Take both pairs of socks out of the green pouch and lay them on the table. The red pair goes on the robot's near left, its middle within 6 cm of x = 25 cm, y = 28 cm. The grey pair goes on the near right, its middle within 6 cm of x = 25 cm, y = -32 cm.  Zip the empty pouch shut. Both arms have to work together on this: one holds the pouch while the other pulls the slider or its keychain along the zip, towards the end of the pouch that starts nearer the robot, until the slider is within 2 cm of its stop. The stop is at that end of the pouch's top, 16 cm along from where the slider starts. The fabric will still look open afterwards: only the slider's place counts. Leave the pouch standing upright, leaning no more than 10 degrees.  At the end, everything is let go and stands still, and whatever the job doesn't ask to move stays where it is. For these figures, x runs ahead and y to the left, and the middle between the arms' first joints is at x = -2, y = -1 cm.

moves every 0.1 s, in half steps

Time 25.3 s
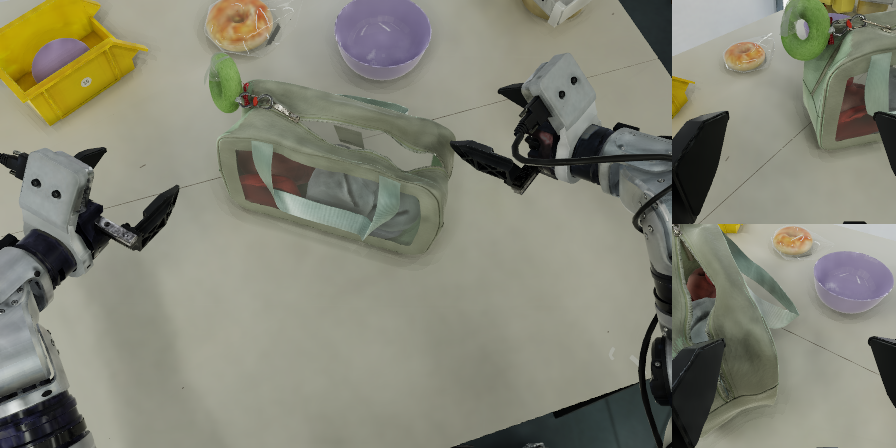C565 R541634342431541559565499576083e584632276 L456634326545527585587505452082e457631245

R498496499504486487463
R496492499508470473463
R499492498511462464477
R501496498511460462495
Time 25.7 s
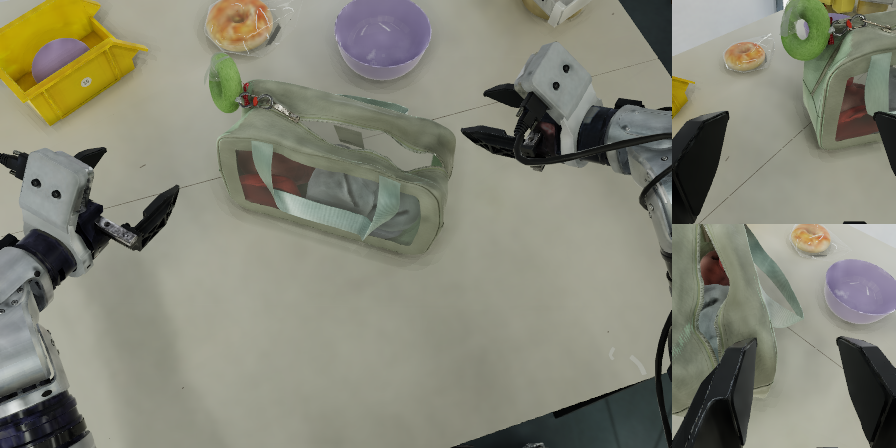C565 R540632342427548549549487586046e585625279 L456634326545527585587505452082e457631245

R499498498509460461500
R501496498509460461500
R504498499509460461500
R508500500510462459500
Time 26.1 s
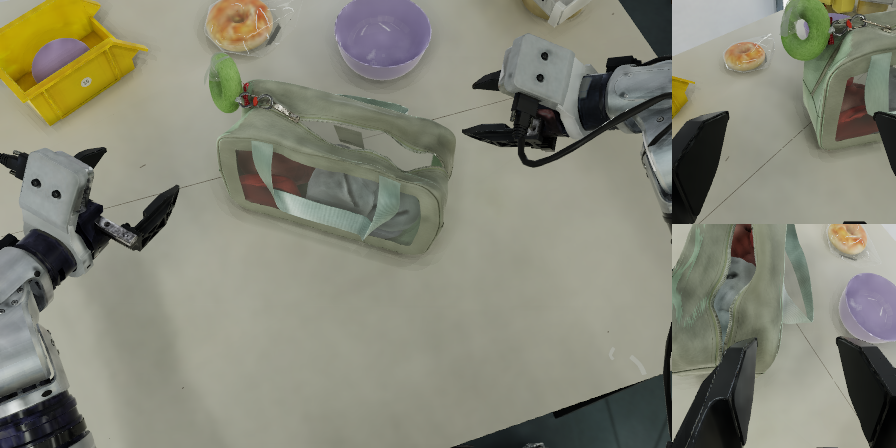C565 R538629341428561534520472594046e583617283 L456634326545527585587505452082e457631245

R508500500512462460500
R510498501512462460500
R507500498509460461500
R506502495509460461500
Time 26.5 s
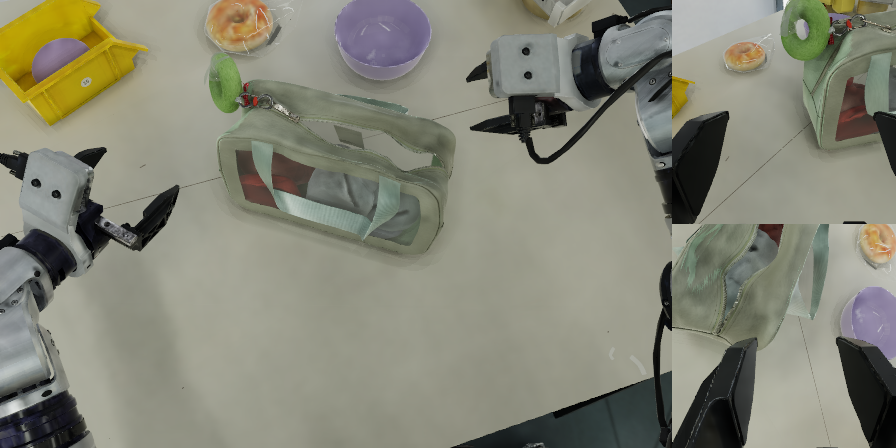C565 R538627341436574522489463592046e577609286 L456634326545527585587505452082e457631245

R506508493510462459500
R505512491510462459500
R501516488510460459500
R502516486510460459500
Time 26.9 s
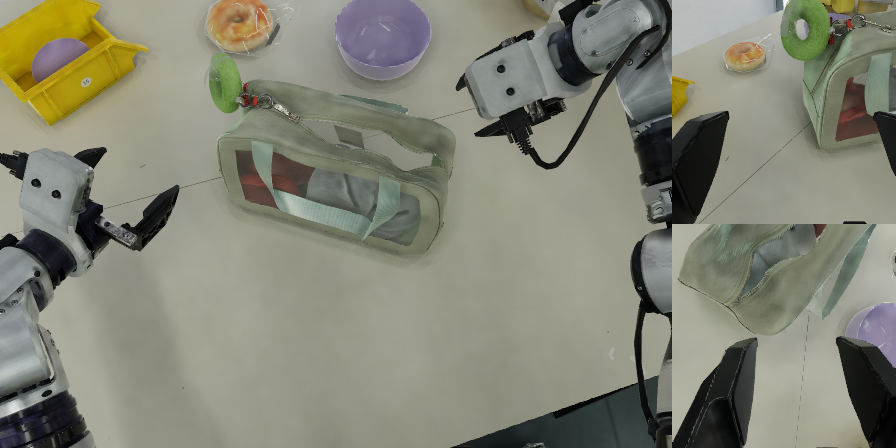C565 R537629339451586514458463583046e570604289 L456634326545527585587505452082e457631245

R504516487510460459500
R503514484509460461500
R501516484509460463500
R500514485509460463500
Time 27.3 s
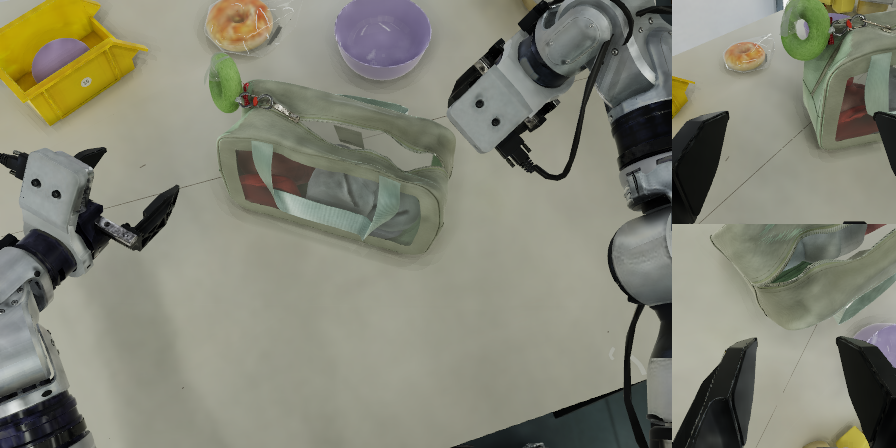C565 R537631336469595510431471566046e563599289 L456634326545527585587505452082e457631245

R498512487511460464500
R499508489511460464500
R501506490510464467500
R498504491509468471500
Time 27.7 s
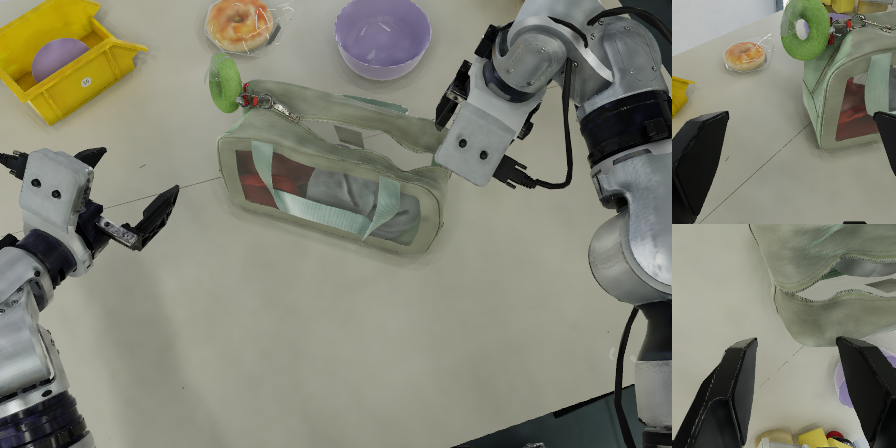C565 R536634333487599511412484544046e558597289 L456634326545527585587505452082e457631245

R499500496506478479500
R501498498505486485500
R504496501503496490500
R501494502
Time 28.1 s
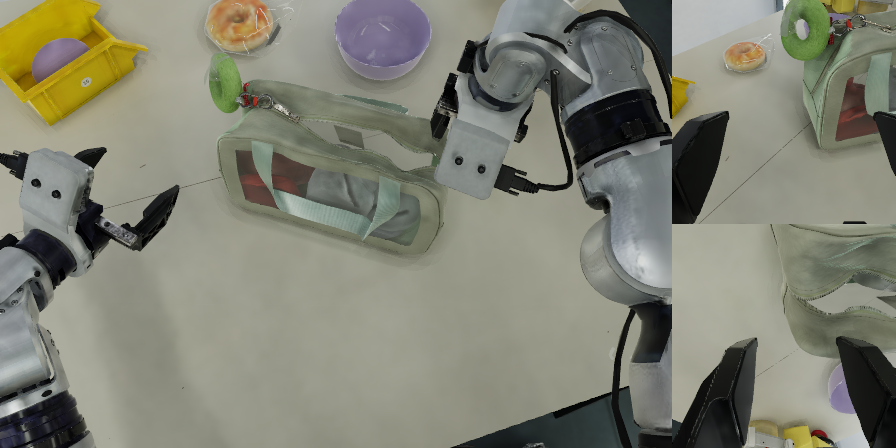C565 R536635332495599512407491535046e556597289 L456634326545527585587505452082e457631245

R499492504
R499492504
R499492504
R499494502
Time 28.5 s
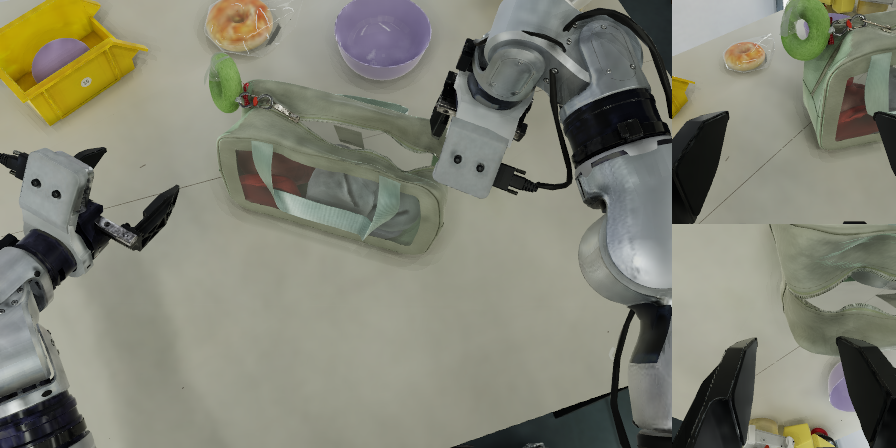C565 R536634333496599513407491536046e555597289 L456634326545527585587505452082e457631245

R499496502
hold
hold
hold
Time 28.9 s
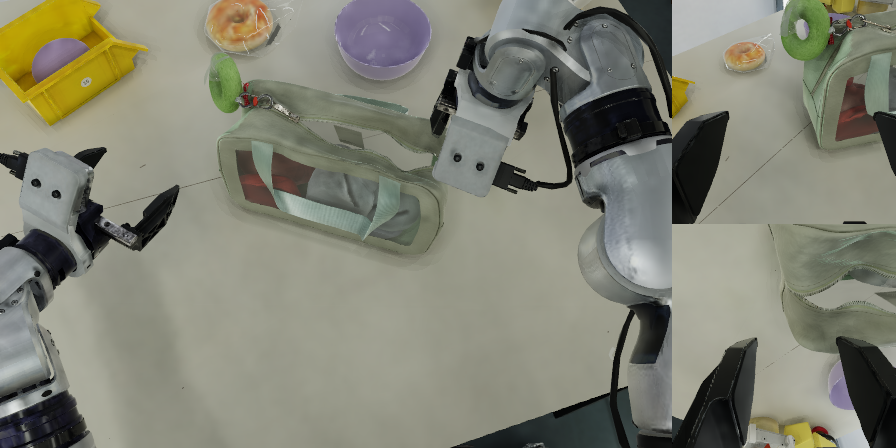C565 R536634333495599513407491536046e555597289 L456634326545527585587505452082e457631245

hold
R495524490496494486500
R491548483491488474500
R496566486492490477500
R508572500496496486500
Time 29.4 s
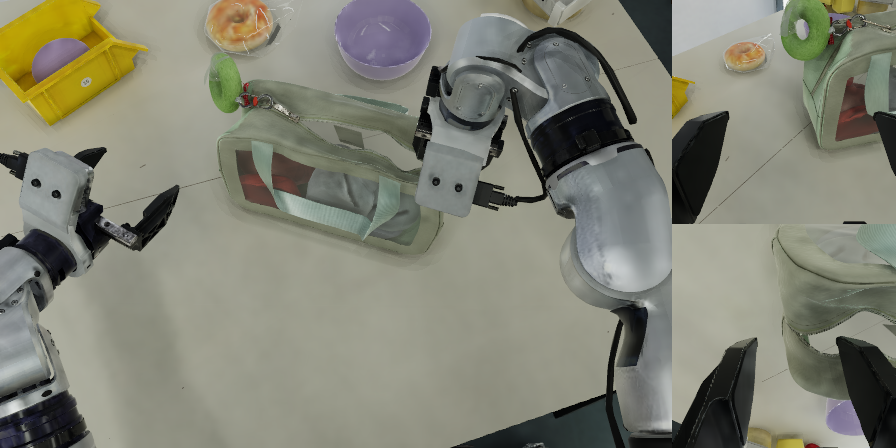C565 R533641330504600509405501530046e552599289 L456634326545527585587505452082e457631245

R512566508
R508558507
R508542507
R509530505
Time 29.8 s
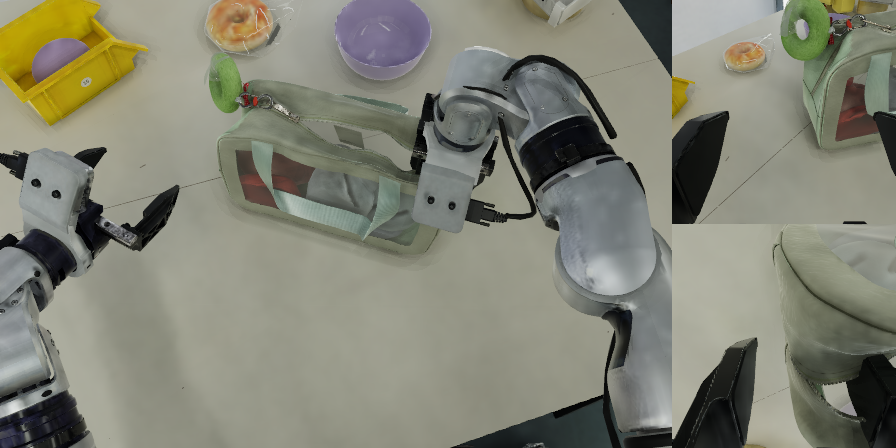C565 R534650331505600509405502530046e552604289 L456634326545527585587505452082e457631245

R507518504
R508510502
R506506502
R508506500
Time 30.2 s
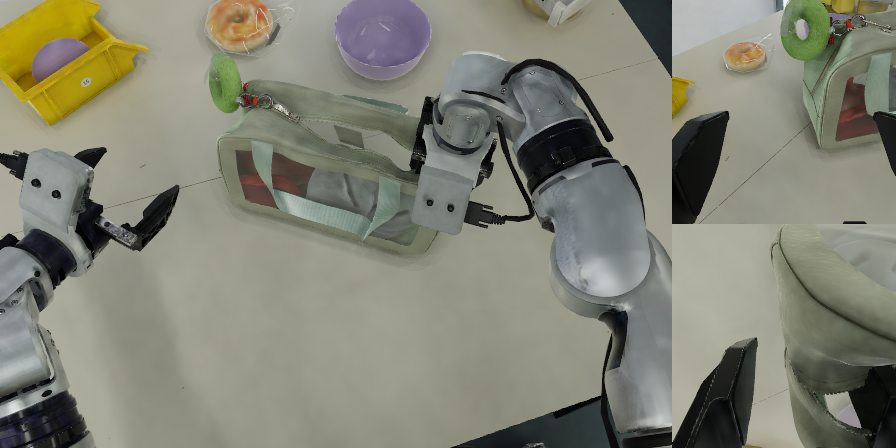C565 R534651331504599509405501530046e551604289 L456634326545527585587505452082e457631245

R506506500
R506506500
R506504502
R504502501
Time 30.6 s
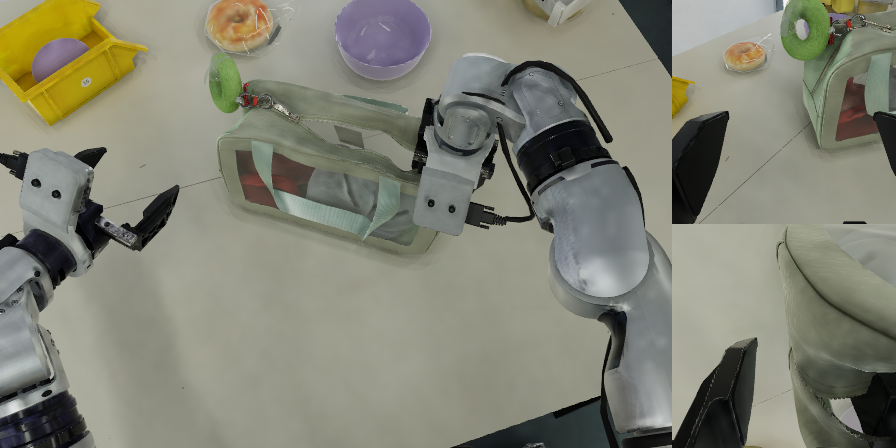C565 R535652331506599509405503531046e551605289 L456634326545527585587505452082e457631245

hold
hold
hold
R500500500500500500460
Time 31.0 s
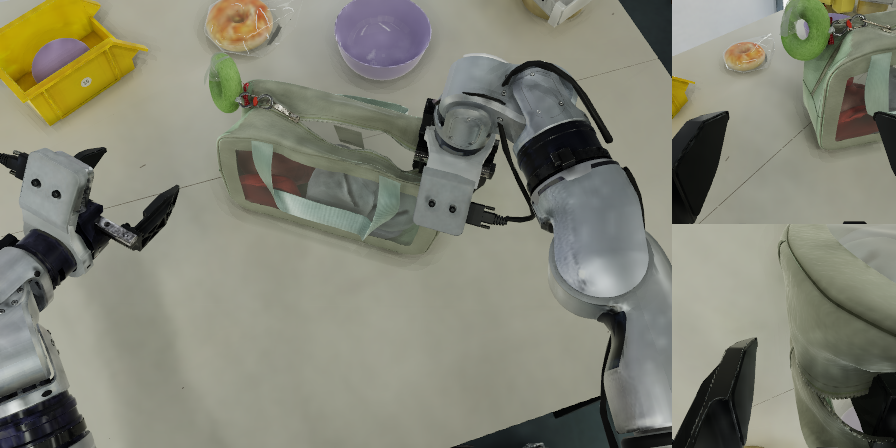C565 R535652331506599509405503531046e551605289 L456634326545527585587505452082e457631245

R500500500500500500460
R500500500500500500470
R500500500500500500489
R496500501501500502492
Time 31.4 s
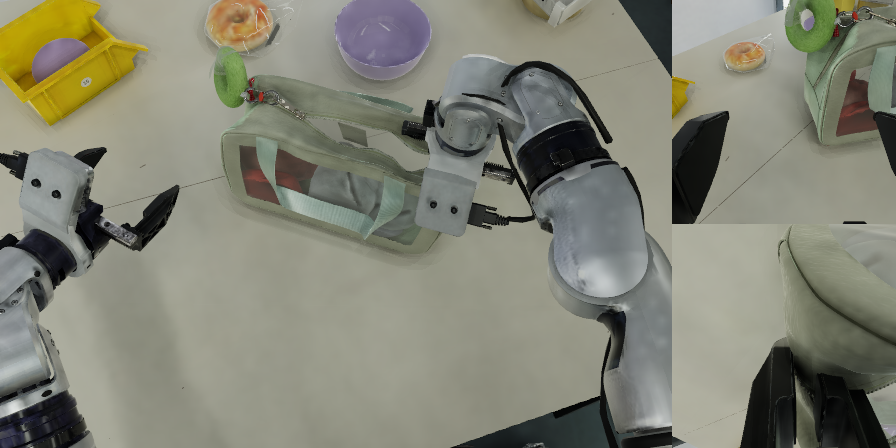C565 R535652331507599509405504530008e551605289 L456634326545527585587505452082e457631245

R496500501501500502493
R496500501501500502493
hold
hold
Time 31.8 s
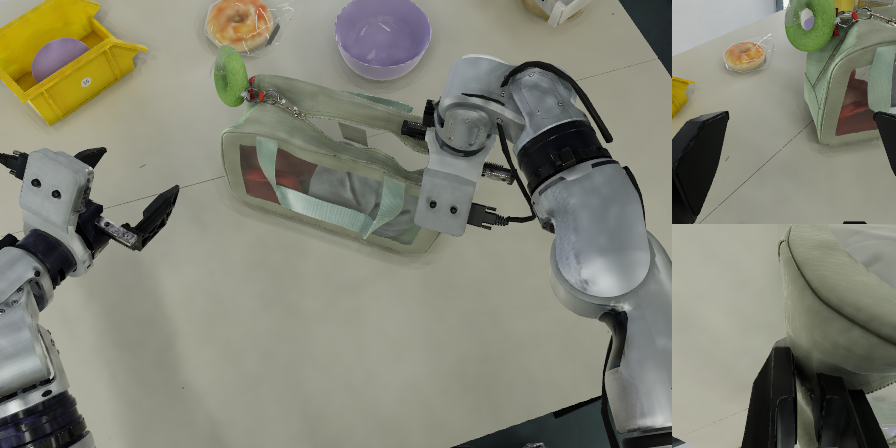C565 R535652331507599509405504530008e552605289 L456634326545527585587505452082e457631245

R488498463499508498493
R478498427498516493493
R468500397495526490493
R457498393494530492494
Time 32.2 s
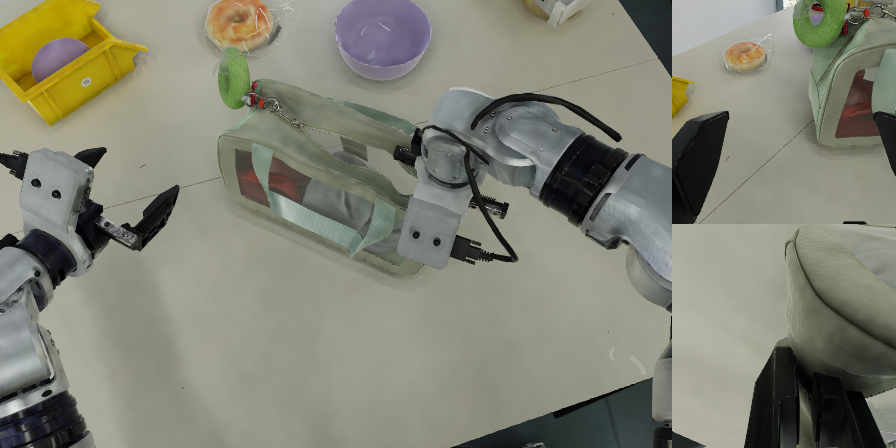C565 R534652323511599508408507539006e564599289 L456634326545527585587505452082e457631245

R468496409493542494495
R478496418495546494495e488462492
R483496430495548496495e479462492
R487498440495548496496
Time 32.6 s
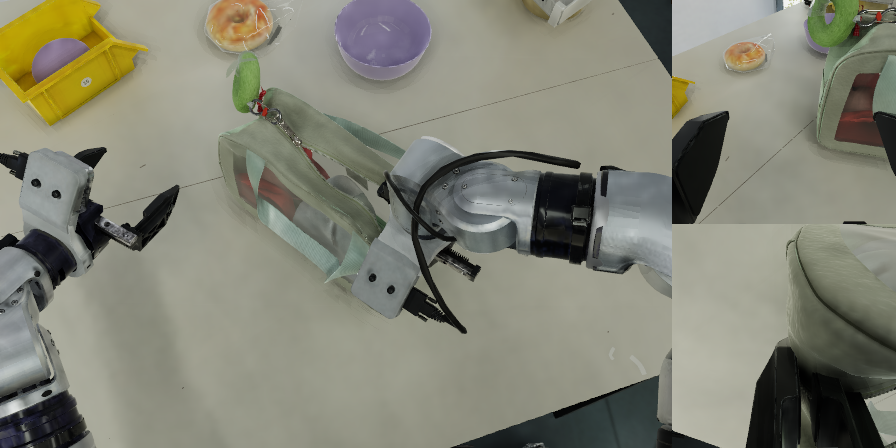C565 R528652308516599502423511563005e562593288 L456634326545527585587505452082e457631245

R491500445495552496496
R488496449497550497496
R486496448496548499496
R484496449496546501496
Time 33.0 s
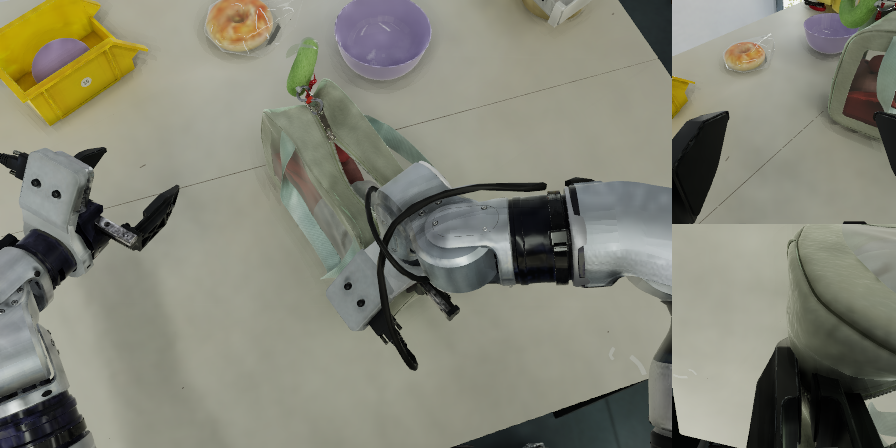C565 R527652300517598497447512584005e558592288 L456634326545527585587505452082e457631245

R486496450496546501496
R487496452496546501496e475500499
R488496457495548503496
R488496457495548503496
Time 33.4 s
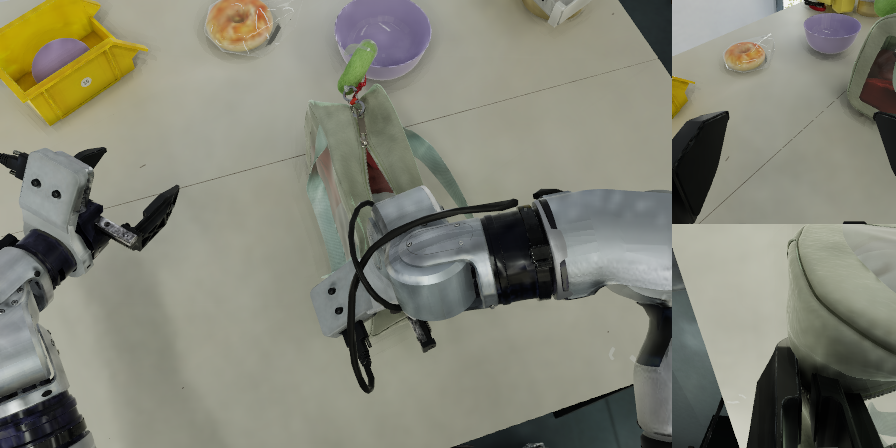C565 R525652294515599493472512595005e554593287 L456634326545527585587505452082e457631245

R487496459495544503496
R488494463496538501496
R490494470493528502496
R493494473491520502496
